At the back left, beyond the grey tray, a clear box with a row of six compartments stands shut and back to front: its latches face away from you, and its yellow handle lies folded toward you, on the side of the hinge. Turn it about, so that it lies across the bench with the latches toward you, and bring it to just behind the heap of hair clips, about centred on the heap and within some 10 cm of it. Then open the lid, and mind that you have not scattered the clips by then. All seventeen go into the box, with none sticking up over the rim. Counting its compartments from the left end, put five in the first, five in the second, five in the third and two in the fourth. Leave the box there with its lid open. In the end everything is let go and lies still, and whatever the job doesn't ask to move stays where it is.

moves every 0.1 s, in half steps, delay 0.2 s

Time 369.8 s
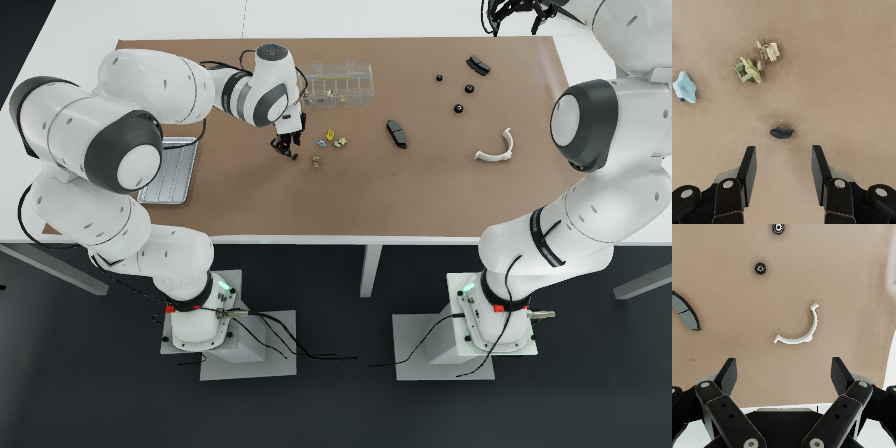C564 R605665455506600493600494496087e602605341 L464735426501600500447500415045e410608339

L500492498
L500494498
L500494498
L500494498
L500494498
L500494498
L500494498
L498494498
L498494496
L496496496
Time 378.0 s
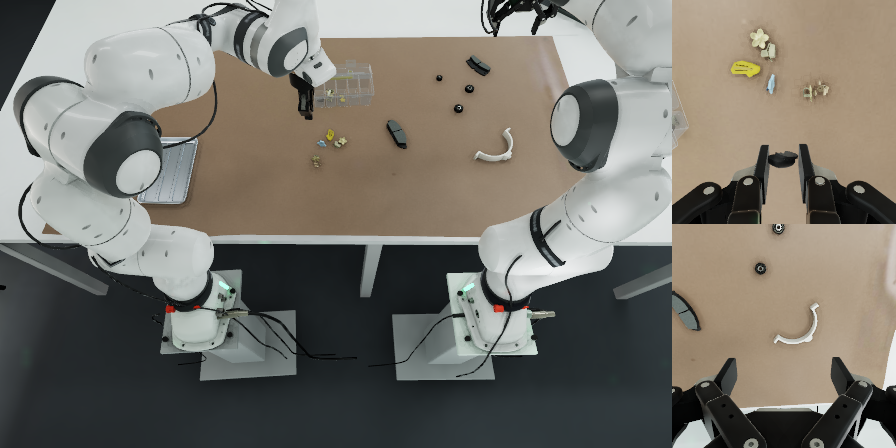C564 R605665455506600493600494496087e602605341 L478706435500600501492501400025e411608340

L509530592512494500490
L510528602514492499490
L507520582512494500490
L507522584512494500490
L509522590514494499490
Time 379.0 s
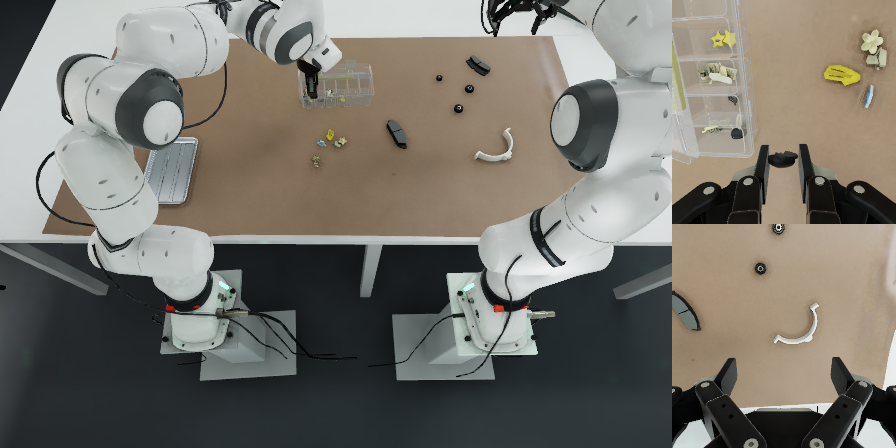C564 R605665455506600493600494496087e602605341 L480716463499599512502512401025e413616363

L515518579514496499490
L515522567512498500490
L512522556510498500490
L510522548510500500490
L510518540508500500490
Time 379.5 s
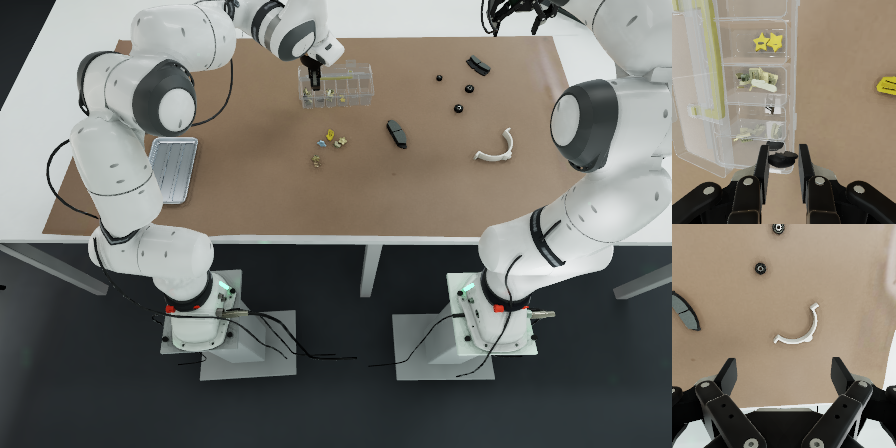C564 R605665455506600493600494496087e602605341 L481721476499599517506517402025e414621372

L507514534508500500490
L507512528508502500490
L505510526508502500490
L505512524508502502490
L505512522506502502490
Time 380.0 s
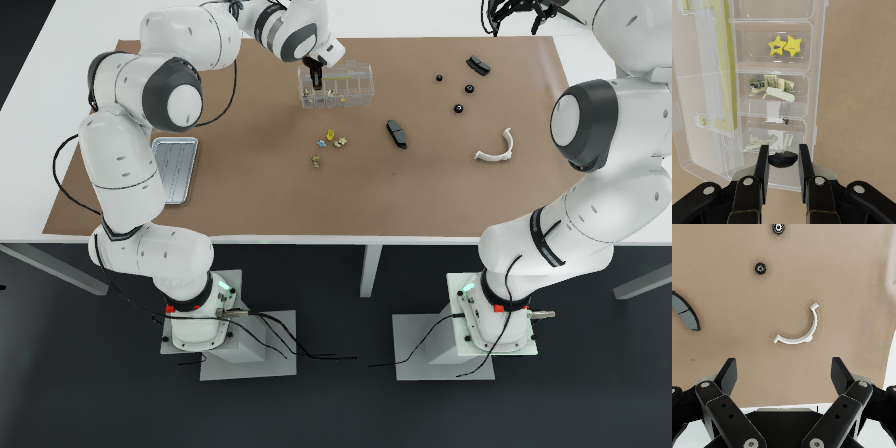C564 R605665455506600493600494496087e602605341 L482725480499598518507518402025e415625376

L505508520506502502490
L507502518506502500490
L505498518508502500490
L505494516508502500490
L503494514508502502490
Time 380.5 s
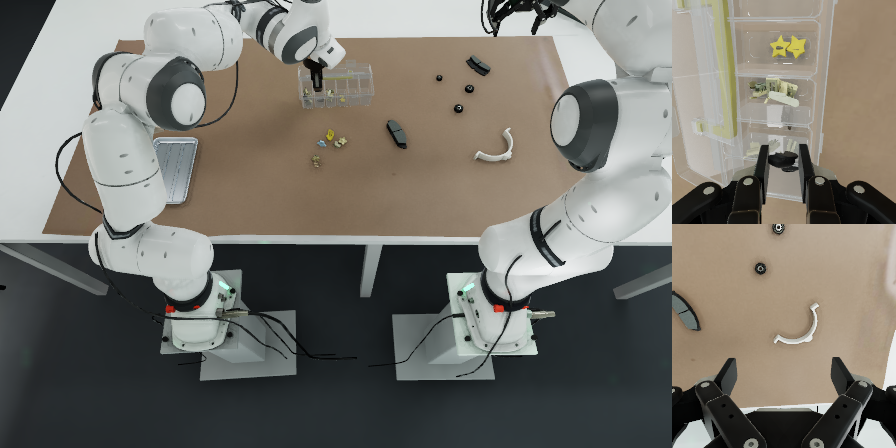C564 R605665455506600493600494496087e602605341 L482728481499598517507517402025e415626378

L503494514508502502490
L502494512508502502490
L502494512506502500490
L502494512506502500490
L502494512506502500490
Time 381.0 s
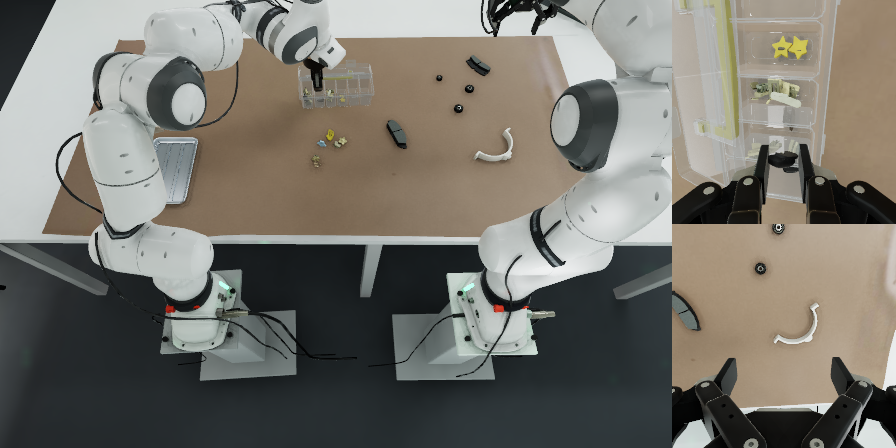C564 R605665455506600493600494496087e602605341 L482728482499598518507518402025e415626378

L502494512506502500490
L502494512506502500490
L502494512506502500490
L502494510506502502490
L502496506
L502496502
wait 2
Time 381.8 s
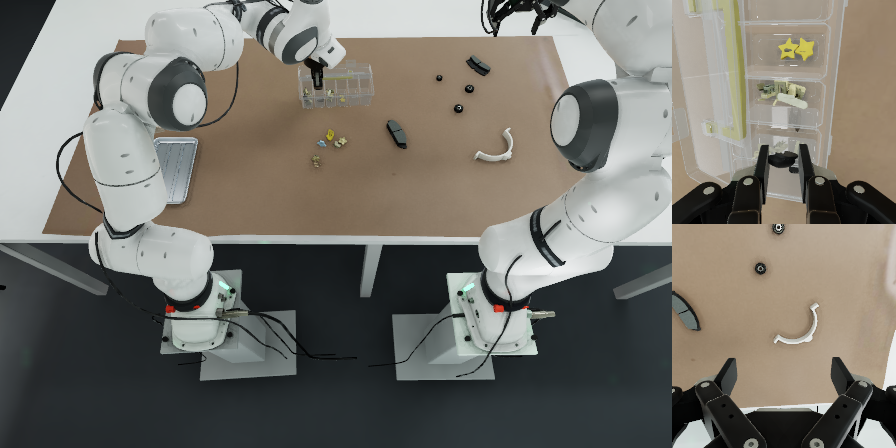C564 R605665455506600493600494496087e602605341 L482728483499598520506520402025e416626378

hold
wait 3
L498510502
L498520504
L498528504
L500534504
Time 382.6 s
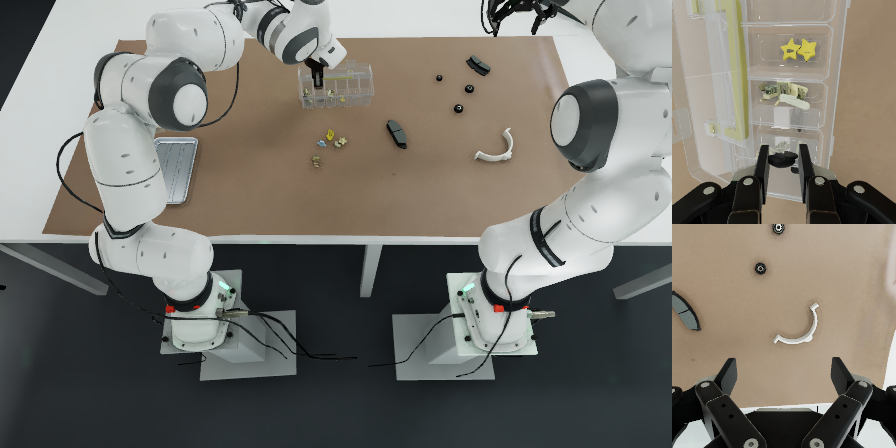C564 R605665455506600493600494496087e602605341 L482727484498598521506521402025e416627378

L502534502
L502526500
L502524500
L500522502
L500524502
